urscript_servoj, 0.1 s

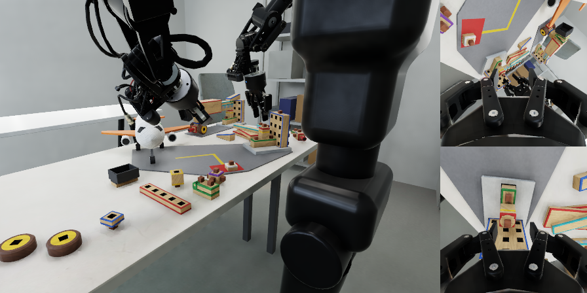R joints 112 -5 -56 78 -75 46 23, 342 -213 131, -5 -25 -97, 90 -43 6, 55. L joints -80 56 41 -106 -26 -28 -13, 319 134 193, 37 -80 -47, 79 0 61, 50. Camera -131 587 296, 62 -73 -29, -77 -64 0
servoj([1.9497, -0.0808, -0.9696, 1.3528, -1.3032, 0.8024, 0.4061]) # right
rq_move(95) # right
servoj([-1.3958, 0.9780, 0.7191, -1.8445, -0.4567, -0.4827, -0.2214]) # left
rq_move(109) # left

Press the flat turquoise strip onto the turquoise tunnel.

servoj([2.0500, -0.0781, -0.9644, 1.4307, -1.3828, 0.7739, 0.3714]) # right
rq_move(89) # right
rq_move(106) # left
